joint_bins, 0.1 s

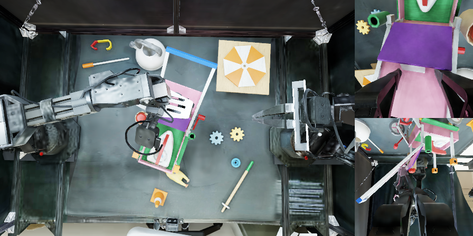R joints -39 -49 36 40 57 -46, 57 -197 335, -1 85 -52, -100 -2 -1, 0. L joints 14 13 -19 -6 84 118, 95 9 243, -6 -22 -97, 27 94 -23, 48. Camera 11 3 855, 8 -1 -100, 1 -100 2

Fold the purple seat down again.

128 128 128 128 128 128 0 125 129 127 135 129 124 201
